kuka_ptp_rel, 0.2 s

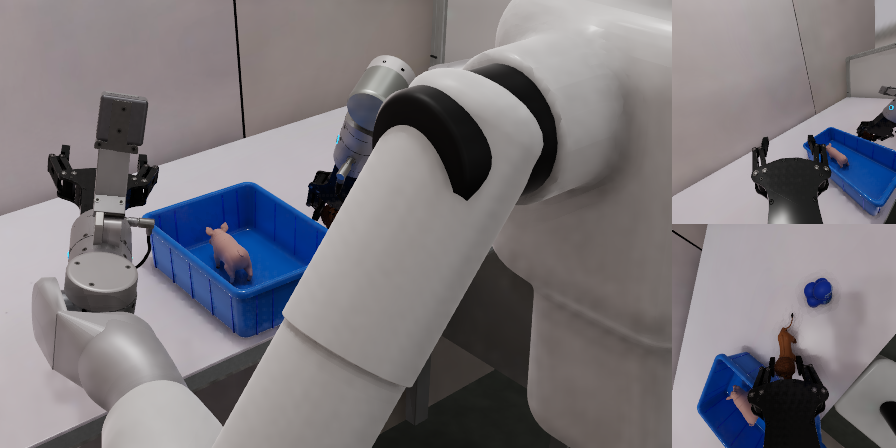R joints 59 21 -74 -74 132 -25 -69, 572 -119 43, 49 -12 -87, -77 -53 -36, 38. L joints -1 39 11 -99 -27 -7 -13, 545 211 234, 88 -47 7, -45 -87 -21, 72. Camera -411 637 713, 69 -54 -48, -61 -79 0

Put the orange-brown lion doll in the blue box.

R: PTP_REL {A1 -0.10, A2 0.04, A3 0.04, A4 -0.05, A5 -0.05, A6 -0.01, A7 0.09}
R: GRIP(0.0)
